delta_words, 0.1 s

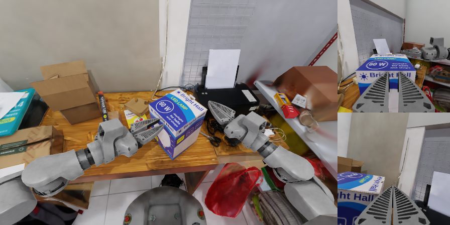R 197 406 422, -58 -1 81, 80 -18 57, 0. L -23 415 315, 76 18 62, 63 0 -78, 24. Base. Head -4 48. Camera 679, 3 74 67, 100 -4 0

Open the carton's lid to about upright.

R left 1 down 1 near 1 L right 2 tipaway 0 open 1 B500500500
